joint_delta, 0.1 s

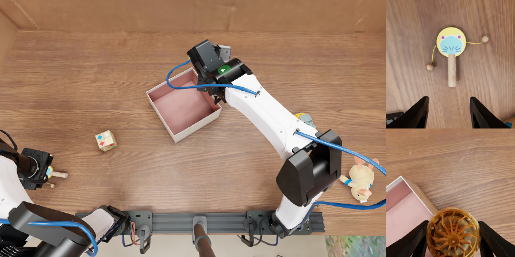R joints 33 113 98 -51 22 36, 434 -49 158, 52 -11 -85, -15 -99 4, 51. L joints 52 82 57 -57 -5 -26, 149 470 104, 2 16 -99, 98 -19 -1, 42. Camera 63 35 791, 31 -2 -95, 0 -100 2

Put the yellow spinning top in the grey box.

R543580637425532571483 L500500500500500500499
